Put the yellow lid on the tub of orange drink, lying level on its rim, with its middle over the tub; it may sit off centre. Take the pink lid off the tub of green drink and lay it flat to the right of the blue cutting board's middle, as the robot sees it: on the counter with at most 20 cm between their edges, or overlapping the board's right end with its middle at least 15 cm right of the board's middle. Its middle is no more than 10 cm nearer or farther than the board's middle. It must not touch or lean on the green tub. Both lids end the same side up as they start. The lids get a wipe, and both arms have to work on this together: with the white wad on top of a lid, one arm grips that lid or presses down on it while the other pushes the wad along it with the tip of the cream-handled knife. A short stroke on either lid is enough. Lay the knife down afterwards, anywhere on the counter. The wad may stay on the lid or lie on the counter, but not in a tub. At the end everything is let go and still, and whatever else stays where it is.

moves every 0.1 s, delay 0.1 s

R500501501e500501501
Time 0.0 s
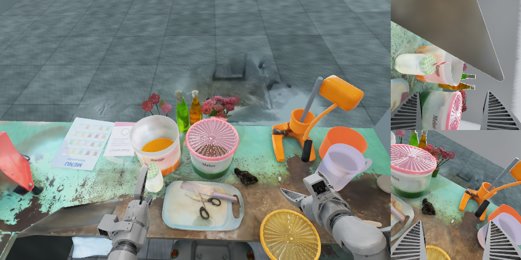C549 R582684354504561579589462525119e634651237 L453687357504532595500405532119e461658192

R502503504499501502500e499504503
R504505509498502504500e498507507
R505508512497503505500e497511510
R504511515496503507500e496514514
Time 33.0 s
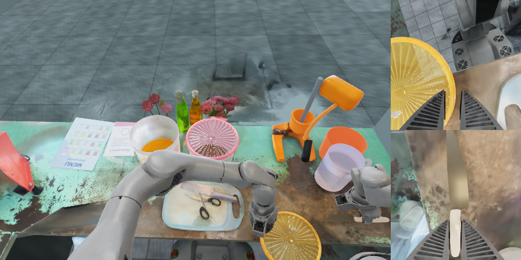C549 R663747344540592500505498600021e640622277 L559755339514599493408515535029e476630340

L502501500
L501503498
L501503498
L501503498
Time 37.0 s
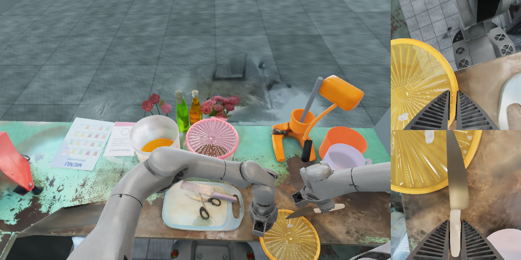C549 R627750356541591508486498599021e630618305 L560756340515599493408516535012e477627339

R501505494
R502503491
R503501488
R503499489
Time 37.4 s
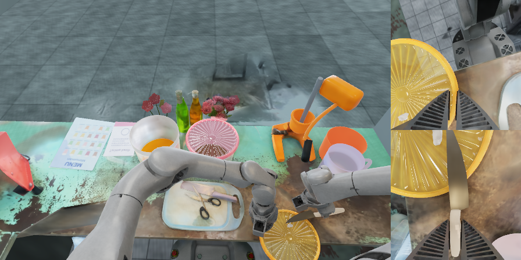C549 R627753352540591507486499599021e631619303 L560756340515599493408516535012e477627339

R503497492
R503497492
R504497492
R504497492
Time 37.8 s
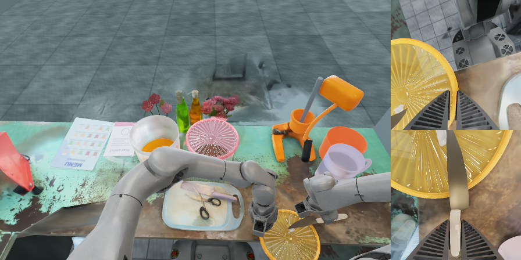C549 R628753346540591506486499599021e633618300 L560756340515599493408516535012e477627339

R503497493
R503497493
R503497492e507503486
R502497492e507503485
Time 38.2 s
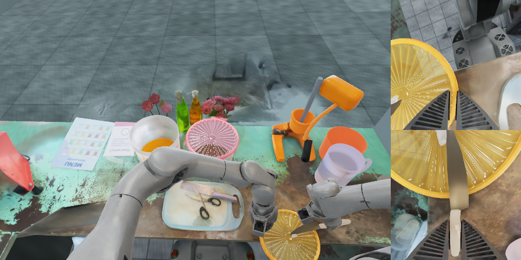C549 R629753342540591507485499599021e635618297 L560756340515599493408516535012e477627339

R503498488
R503498491
R501489501
R500482508
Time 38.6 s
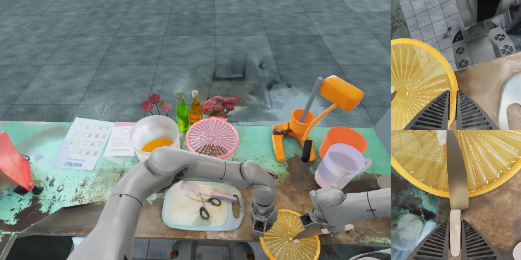C549 R629753336540591506486499599021e636619293 L560756340515599493408516535012e477627339

R499471516
R497463519e503483491
R497474516e503490492
R498490509
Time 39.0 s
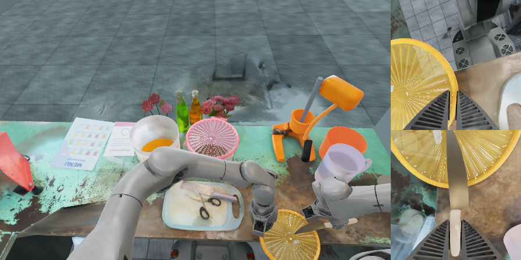C549 R629743340541591507486499599021e637613291 L560756340515599493408516535012e477627339

R499498503
R499499502
R500499502
R500499502
R500499502
hold
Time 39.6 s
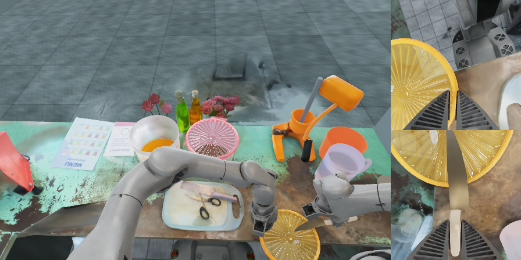C549 R629741341540591507486498599021e637613290 L560756340515599493408516535012e477627339

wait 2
R504502502e501501498
R514509505499504502490e502503495
R528516509497508505490e503506492
R535519511497511507490e504509489
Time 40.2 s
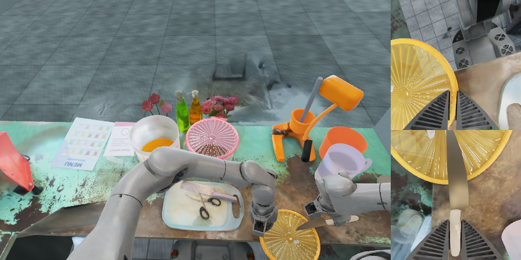C549 R633744342538592505489499599021e638614288 L560756340515599493408516535012e477627339

R537517512498512508490e503510489
R532513508499511507490e503509490
R521509502499508505490e502507493
R508505498499504503490e501503497
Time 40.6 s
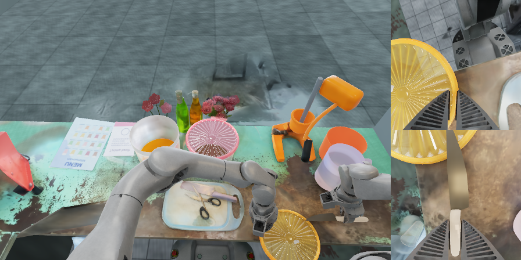C549 R646749346530595499503500600021e639617284 L560756340515599493408516535012e477627339

R501503496
R500502497
hold
R499501498
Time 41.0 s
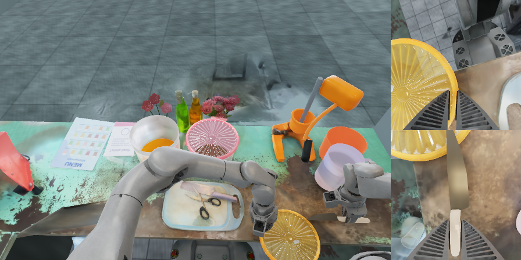C549 R648750346528596498505501600021e639617284 L560756340515599493408516535012e477627339

hold
hold
R509506503e500503501
R530516511502501499490e499509503
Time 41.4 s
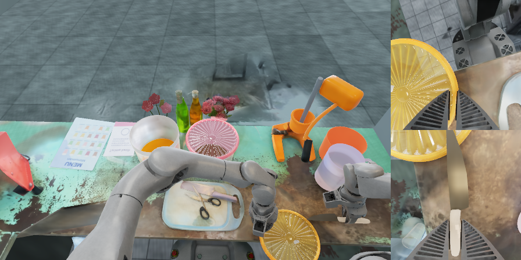C549 R648751346528596497505501600021e639618284 L560756340515599493408516535012e477627339

R546525513503501498490e499514503
R540522506e499513502
R520513497e500506500
R506505497
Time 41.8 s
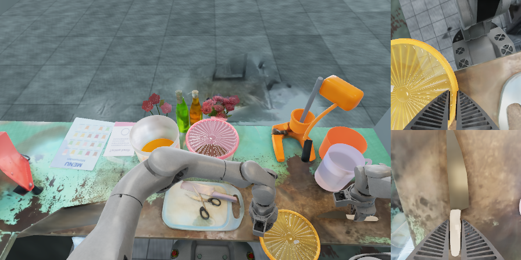C549 R661757351529596500507498600021e638622285 L560756340515599493408516535012e477627339

hold
hold
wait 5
R499500500501500500516
R499500500501500500516
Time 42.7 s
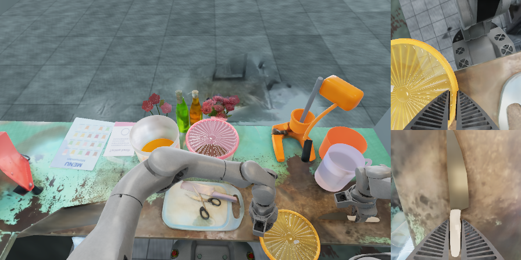C549 R663758350529596500506498600021e638622285 L560756340515599493408516535012e477627339

R501495500501500500514
R502491502
R501474501501500493500
R501458501500500486500
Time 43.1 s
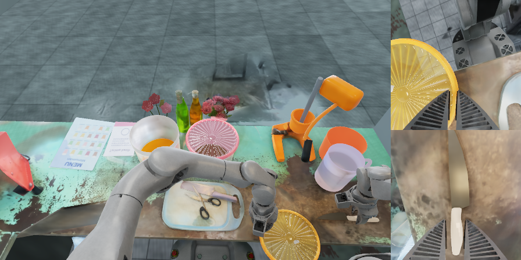C549 R663756348531595500506498600035e639621283 L560756340515599493408516535012e477627339

R494446507501500491495
R490442508502499497495e504486481
R487441511503500500500e504487478
R483445509503501501500
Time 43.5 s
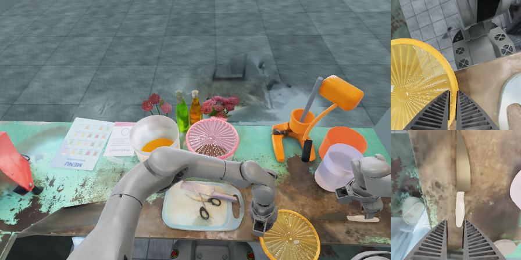C549 R661737347541591498505500600030e639615280 L560756340515599493408516535012e477627339

R490465510503500500500
R495484511503500500500
R499497503
hold
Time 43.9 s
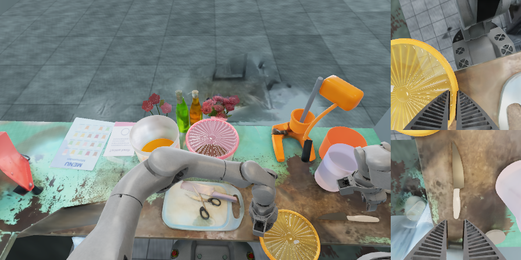C549 R658726350541591500506498600030e640612277 L560756340515599493408516535012e477627339

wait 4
L499498500
L499495500
L499484501
L499473502
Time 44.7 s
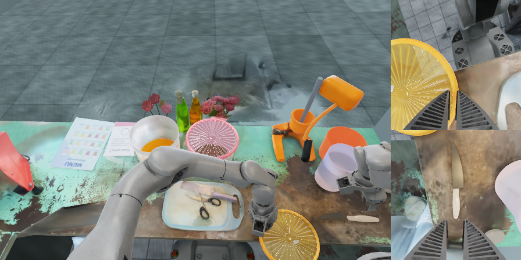C549 R658726350541591500506497600030e640612277 L560754340514599493408516536012e477626340

L494459509500497500490
L489450515500495500490e483462505
L485447522501492500490e479456504
L482446527502489500490
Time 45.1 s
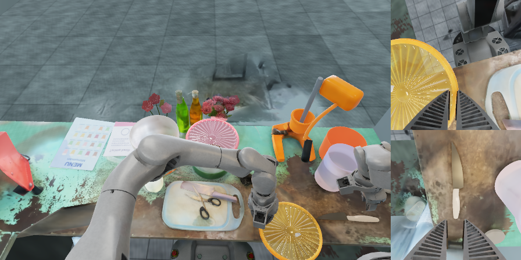C549 R658726350541591500506497600030e640612277 L557738342514599492406516531012e471616342

L480446528501487500490
L479447528500486500490
L478449529501486499490e478454492
L477451529501486499490e481451489
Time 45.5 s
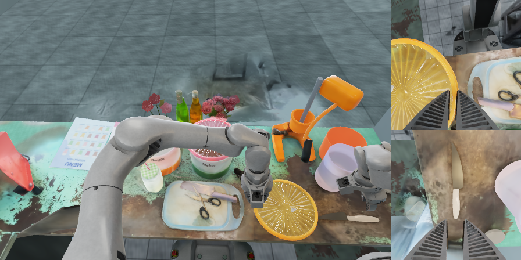C549 R658726350541591500506497600030e640612277 L549718352515599495402515514012e461602342

L479451532502486500490
L481456529502487500490
L486465520501490500490
L489473514500493499490e497472488
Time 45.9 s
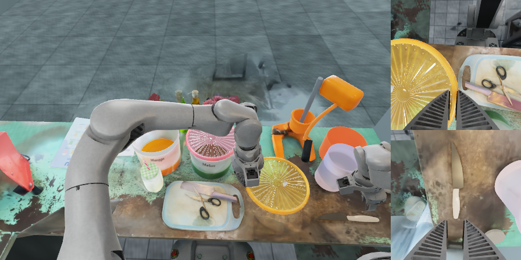C549 R658726350541591500506497600030e640612277 L541701362515599499401515497012e454588338

L495485508500496499490e502478491
L500489507
L503497499
L503499498
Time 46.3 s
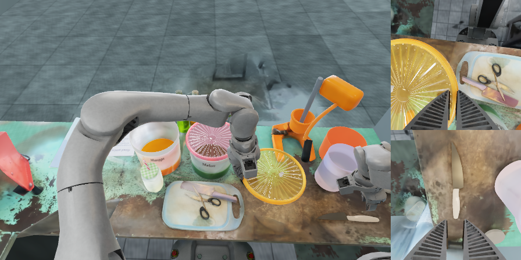C549 R658726350541591500506497600030e640612277 L538696366515599500402515492012e453582336

L502499498
L502499499
hold
hold
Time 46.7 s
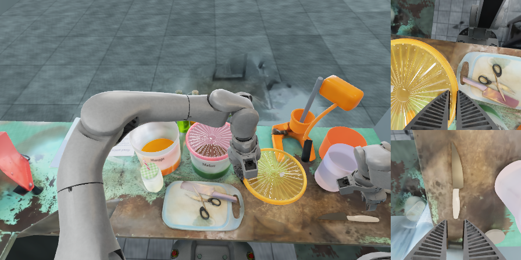C549 R658726350541591500506497600030e640612277 L539696365516599500402516492012e453581336

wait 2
L498500502500498500490e499499499
L491500509499492499490e495496498
L479500521499482499490e489493495
L468498533499474499490e484490493
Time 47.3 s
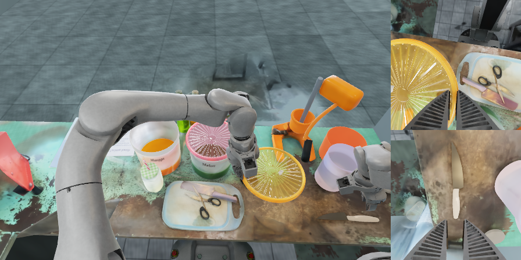C549 R658726350541591500506497600030e640612277 L537696367517599500403516484012e452580335

L457497541499468498490e480487490
L443496548500462498490e476485488
L430495551501458499490e472485485
L418495547502457499490e471486483
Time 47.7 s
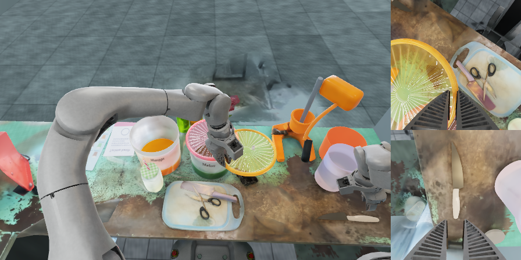C549 R658726350541591500506497600030e640612277 L523696380518598504417517446012e445576332

L409496539502457500490e470486481
L404495528501458502490e472488481
L406497516500460503490e474491482
L413499504500465503490e476493483
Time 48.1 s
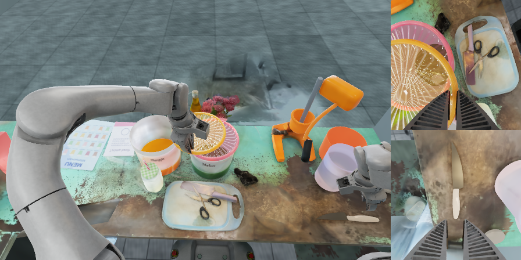C549 R658726350541591500506497600030e640612277 L484696397510598515470517406012e433571326

L426500495499471503490e479494484
L444500492499479502490e485496488
L466500493500487501490e490497492
L486499497500495501490e496499496
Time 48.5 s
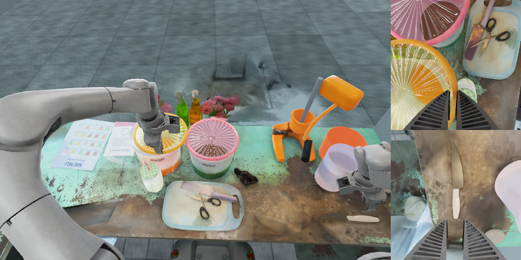C549 R658726350541591500506497600030e640612277 L458697396501599516505516401012e426569321

L495500499
L497500500
L497500500
L497500500
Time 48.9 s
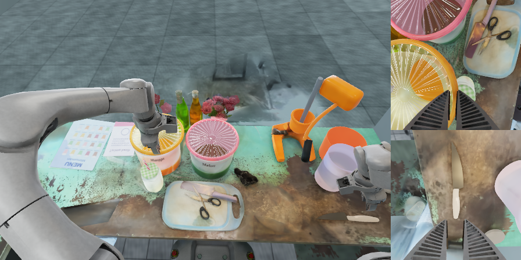C549 R658726350541591500506497600030e640612277 L456696396501599516508515402012e425569320

hold
hold
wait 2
L498502503
L495504507
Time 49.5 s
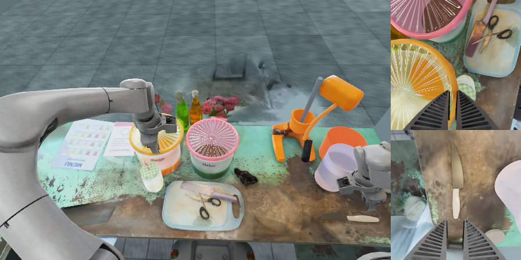C549 R658726350541591500506497600030e640612277 L456696396500599516508516402012e425569320

L494506509
L495507509
L495507508
L495508508
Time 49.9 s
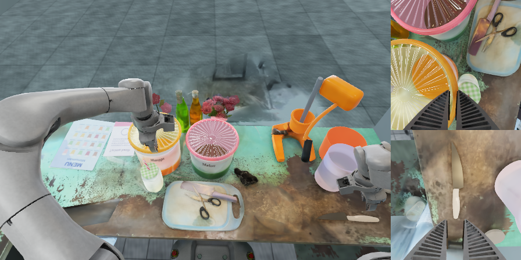C549 R658726350541591500506497600030e640612277 L453698400500599516508516402012e425571322

L494509508
L494510508
L497508505
L500506501
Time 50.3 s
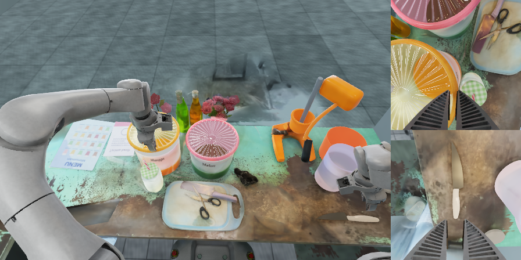C549 R658726350541591500506497600030e640612277 L451701403500599516508516402012e426573324

L501505500
L501505501
L501504501
L501503501
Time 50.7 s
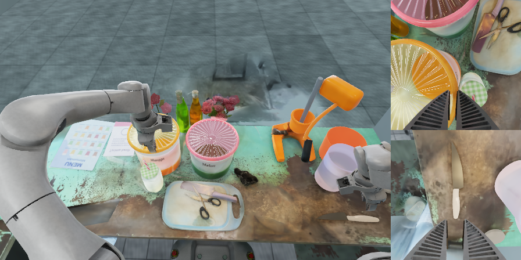C549 R658726350541591500506497600030e640612277 L451703403500599515508515402012e426574325

L501502501500500500514
L501500501500500500513
L501494500500500500513
L501488499
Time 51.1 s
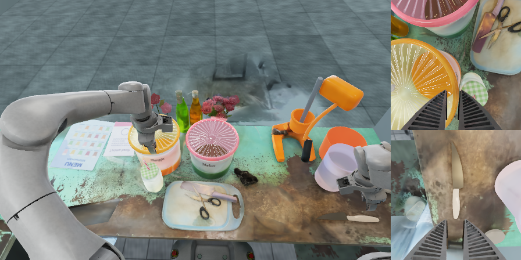C549 R658726350541591500506497600030e640612277 L451703403500599515508515402023e426574324

L501472496500500500519
L502459493500500500518
L502451492501500500526
L501449489501500500519
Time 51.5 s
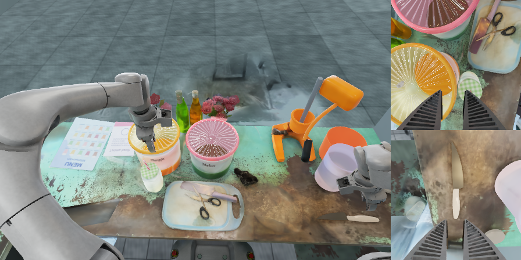C549 R658726350541591500506497600030e640612277 L452692400500599515508515401046e426569320

L500468494501500499510
L500488499
hold
hold
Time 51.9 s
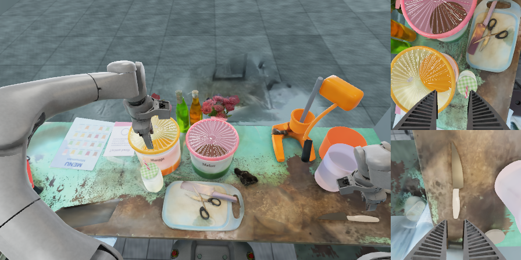C549 R658726350541591500506497600030e640612277 L452681398501599516508516402059e424564315

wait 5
R495498503500498501500e500498501
R482494511498494504500e498492509
R461488521495489509500e495483520
R442483528493484512500e491478529
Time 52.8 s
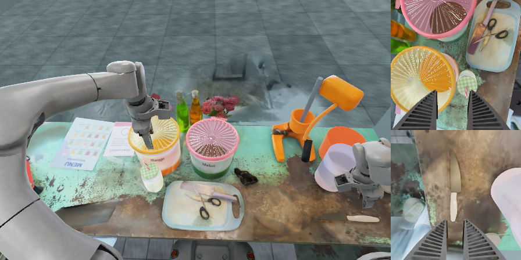C549 R652723354536593501500499600030e639609280 L452681398501599516508516402059e424564315

R425482527492480514500e487477534
R412481523492478516500e484478535
R410481516493478515500e483481533
R423484509494482513500e484486527
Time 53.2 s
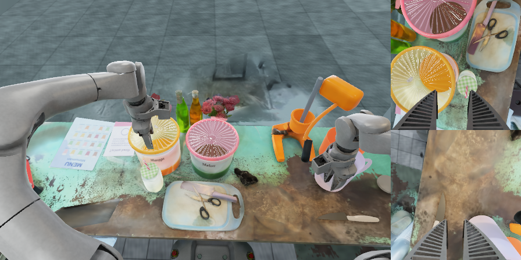C549 R620714367515599501473503596030e635601292 L452681398501599516508516402059e424564315

R450490502496488508500e489492518
R480498499498495503500e495497508
R494501497
R497501498
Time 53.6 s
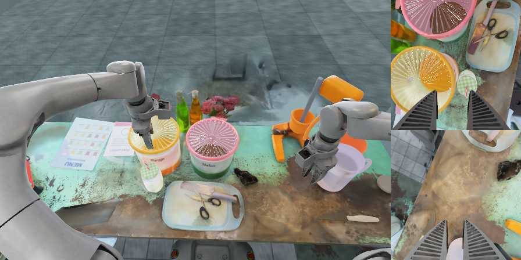C549 R603711370505600499459503591030e632598299 L452681398501599516508516402059e424564315

R498501498
R498501498
R498501498
R499501499
hold
R495499503e497498504
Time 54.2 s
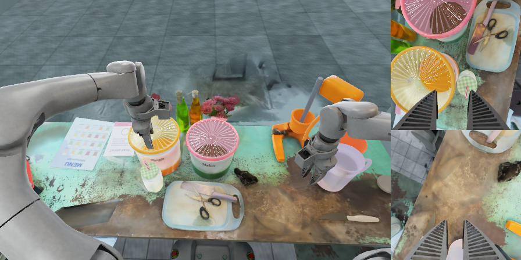C549 R603711369505600498459504591030e631597299 L452681398501599516508516402059e424564315

R482496513502498502500e491491511
R464491526505497503500e482482519
R447487534507495503500e472475527
R432486540508494504500e462471532
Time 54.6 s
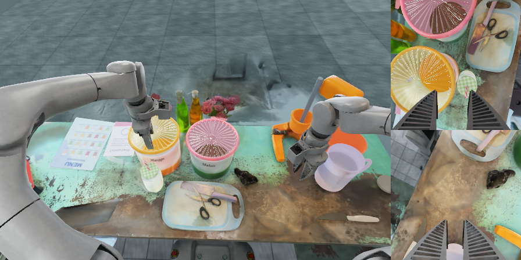C549 R592708376501600502457498590030e626593305 L452681398501599516508516402059e424564315

R420488539509494504500e453471534
R412490534509493505500e447473532
R411493527508493505500e444477528
R414497520507494504500e445482523
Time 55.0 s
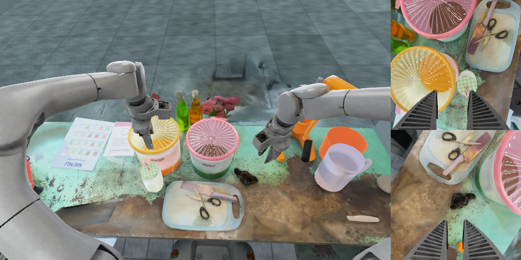C549 R558704392492599515451483586030e609582317 L452681398501599516508516402059e424564315

R423500512506495504500e450487518
R442503506505496503500e461492511
R465502503503497501500e475496506
R486501501e489499503
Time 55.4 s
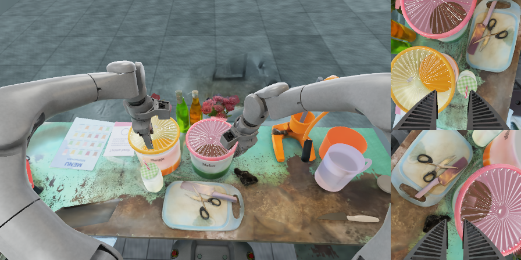C549 R532703398485597521448474581030e593577324 L452681398501599516508516402059e424564315

R497500501
R500500501
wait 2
R500501501
R500502501
R500503501
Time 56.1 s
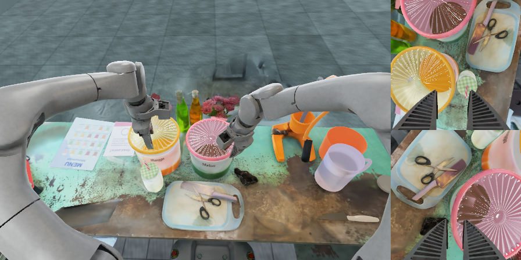C549 R528704398485596522447473580030e590577325 L452681398501599516508516402059e424564315

R500503501
R500502501
R500502501
R501503501
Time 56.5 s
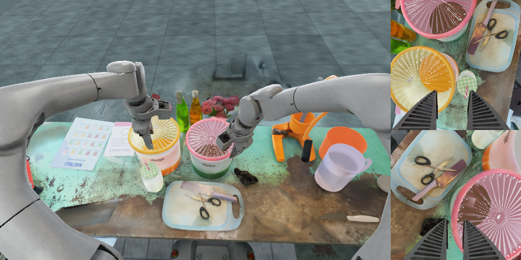C549 R528705398485596522447473581030e590578326 L452681398501599516508516402059e424564315

R501503501
R501503501
R501503502
R501503502
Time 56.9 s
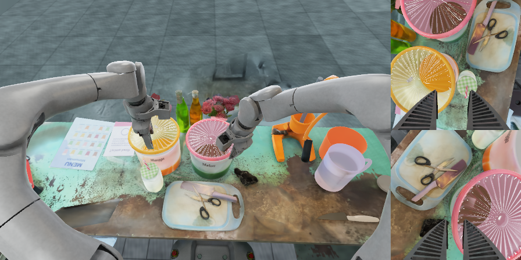C549 R528706398484596522447473581030e590578326 L452681398501599516508516402059e424564315

R502502502
R502502502
R502502502
R502503502
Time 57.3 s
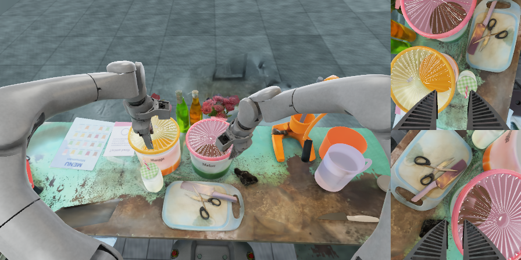C549 R528706398484596522447473581030e589579326 L452681398501599516508516402059e424564315

R502503502
R503503502
R503503502
R503503502
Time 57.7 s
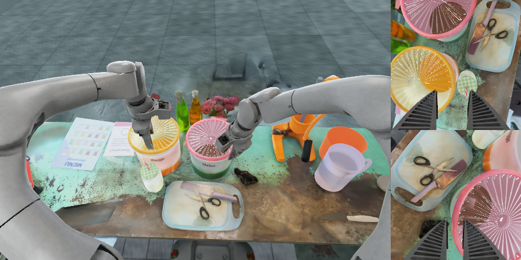C549 R527707398484596522447473581030e589579327 L452681398501599516508516402059e424564315

R503503502
R503503502
R503503502
R500500500
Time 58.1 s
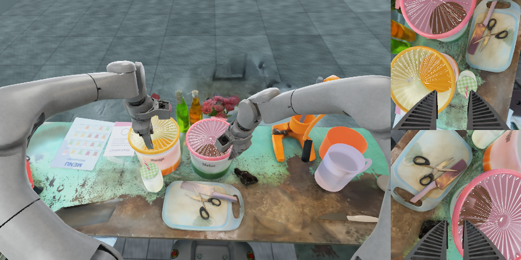C549 R527708398484596522447473581030e589579327 L452681398501599516508516402059e424564315

hold
hold
R501498499
R501497499
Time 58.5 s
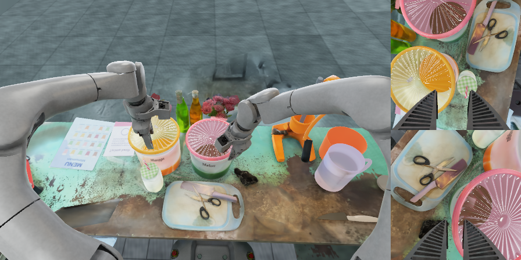C549 R527708398485596522447473581030e589579327 L452681398501599516508516402059e424564315

R501498499
hold
R501499499499500501470
R501499499499500501470
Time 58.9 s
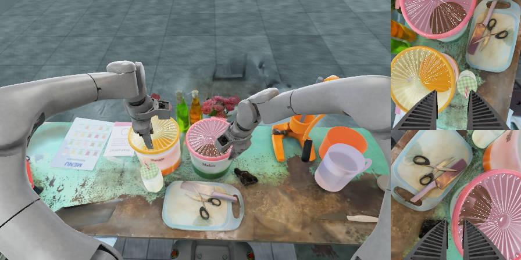C549 R527708398485596522447473580030e589579327 L452681398501599516508516402059e424564315

R502500499500500500487
R502500500500500499488
R503500500500500499488
R503500500
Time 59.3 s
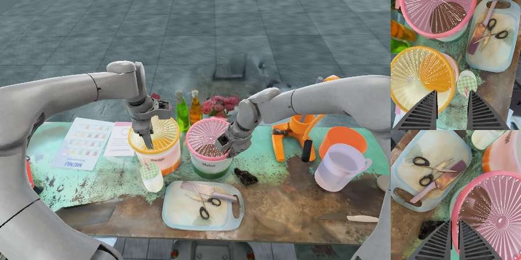C549 R527707398484596522447473580013e589579327 L452681398501599516508516402059e424564315

R502500500
R502497500
R502494500
R502480500
R501468501
